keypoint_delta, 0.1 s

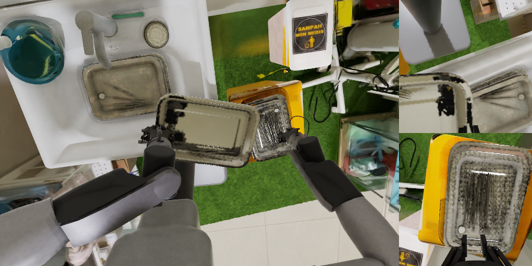R 338 888 -303, 3 100 -8, -92 0 -38, 21. L -127 644 -211, -20 98 3, -97 -20 15, 16. Camera 747, -1 94 -33, 100 1 0

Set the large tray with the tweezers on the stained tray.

R500500500496500498504500501 L510478500502499501471495506
